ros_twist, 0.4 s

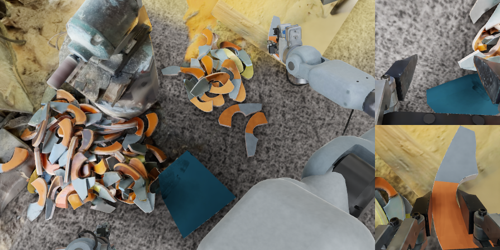R 391 -656 124, 53 -37 -77, -57 -82 0, 30. L 288 202 193, 9 -12 -99, 77 -61 15, 65. Camera 118 53 1448, 20 -20 -96, -71 -70 0

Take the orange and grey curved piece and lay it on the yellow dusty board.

right_twist: {linear: {x: 0.007, y: -0.084, z: -0.041}, angular: {x: 0.02, y: -0.01, z: -0.14}}
right_gripper: {position: 0.000}
left_twist: {linear: {x: 0.002, y: 0.002, z: 0.001}, angular: {x: 0.00, y: -0.01, z: 0.00}}
left_gripper: {position: 0.065}
